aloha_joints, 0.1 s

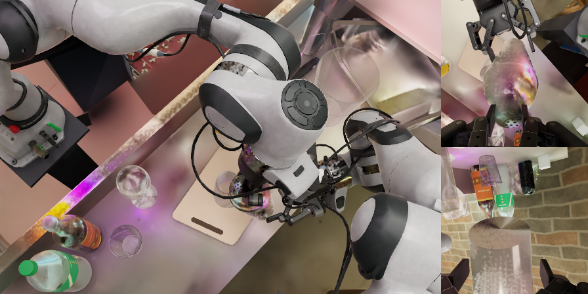R joints 3 24 13 -133 47 73 30, 181 -197 223, -87 48 7, -47 -87 18, 90. L joints -42 34 -47 -66 15 83 -35, 165 -159 368, -15 9 -98, -76 -65 6, 36. Camera -26 -257 1213, 25 21 -95, 64 -77 0
[-0.727, 0.588, -0.816, -1.153, 0.268, 1.457, -0.602, 0.40, 0.045, 0.414, 0.231, -2.329, 0.816, 1.269, 0.531, 1.00]

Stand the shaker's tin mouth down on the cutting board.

[-0.727, 0.588, -0.816, -1.153, 0.268, 1.457, -0.602, 0.00, 0.045, 0.412, 0.231, -2.330, 0.816, 1.270, 0.531, 1.00]
